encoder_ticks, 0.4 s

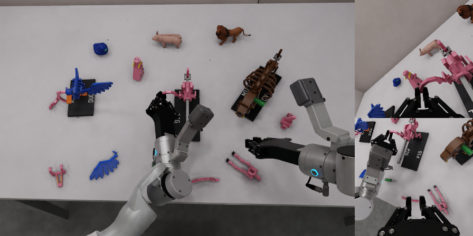R joints 44 72 -45 -129 132 42 -41, 382 -166 205, 47 49 -73, 32 -87 -38, 15. L joints -16 11 46 -89 3 39 42, 559 34 97, 98 9 -16, -4 -76 -65, 5. Camera 156 -5 848, 41 0 -91, -3 -100 -1
2554,2868,1535,577,3555,2521,1583,15,1863,2173,2572,1040,2084,2491,2525,5

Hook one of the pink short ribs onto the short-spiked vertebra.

2554,2868,1535,577,3555,2521,1583,15,1878,2158,2549,1047,2058,2437,2533,0
